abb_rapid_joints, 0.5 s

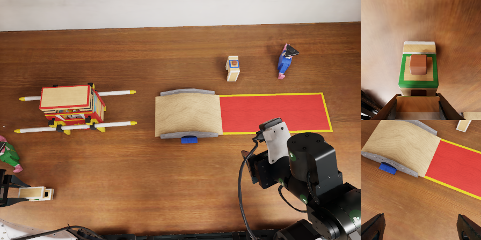R joints 23 41 42 -48 0 0, 215 -157 207, 62 26 -74, 38 -92 -1, 65. L joints 62 114 75 -78 13 -26, 148 452 62, -1 -51 -86, 100 3 -3, 31. Camera 66 30 793, 36 -1 -93, -3 -100 0
T_ROB_R: MoveAbsJ [22.6,41.2,42.4,-48.3,-0.1,-0.1], vmax, fine, tool0;
T_ROB_R: g_MoveTo 65.3;
T_ROB_L: MoveAbsJ [61.8,113.5,75.1,-77.8,13.4,-26.0], vmax, fine, tool0;
T_ROB_L: g_MoveTo 30.7;

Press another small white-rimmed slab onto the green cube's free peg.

T_ROB_R: g_MoveTo 65.6;
T_ROB_L: MoveAbsJ [61.9,114.0,73.7,-76.1,13.6,-25.7], vmax, fine, tool0;
T_ROB_L: g_MoveTo 50.1;
